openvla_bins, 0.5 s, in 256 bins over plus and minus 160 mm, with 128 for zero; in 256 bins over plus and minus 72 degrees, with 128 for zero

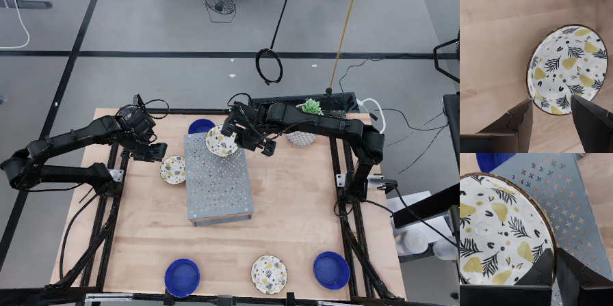R 31 -27 931, -39 27 88, 87 41 26, 3. L -270 26 1021, 39 44 81, 91 -2 -42, 29. Camera 1053, -3 -42 -91

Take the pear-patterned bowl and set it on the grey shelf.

128 128 128 128 128 128 0 119 135 140 128 129 128 94
